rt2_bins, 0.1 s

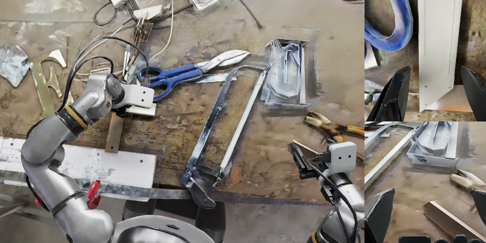R 300 -271 112, 72 34 -61, 40 -92 -5, 82. L 301 188 17, 2 -21 -98, -99 -13 1, 51. Camera 152 4 802, 18 5 -98, 25 -97 0

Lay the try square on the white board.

0 128 128 128 128 128 128 0 128 128 128 128 128 128 100
